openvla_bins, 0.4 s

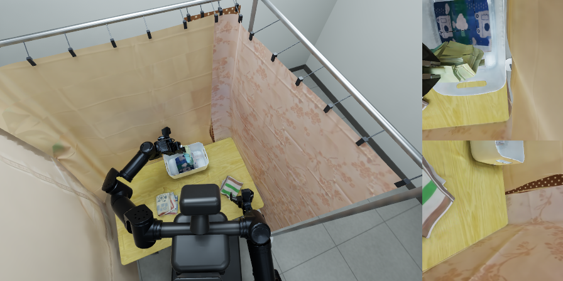R 184 323 1311, -13 -44 89, 99 -15 7, 107. L -181 69 1334, 42 21 88, 86 -41 -31, 9. Camera 1470, 0 -49 -87

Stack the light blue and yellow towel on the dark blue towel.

128 128 128 128 128 128 255 161 120 145 127 118 127 0
